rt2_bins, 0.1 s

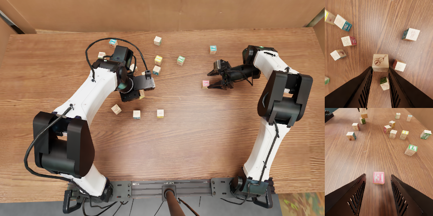R 439 -190 58, 3 82 -58, 100 -4 0, 55. L 368 133 97, 12 -21 -97, -97 -25 -7, 29. Camera 66 33 790, 32 -1 -95, -3 -100 0

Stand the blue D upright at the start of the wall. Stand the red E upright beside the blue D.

0 128 128 128 128 128 128 103 122 123 130 141 133 124 205
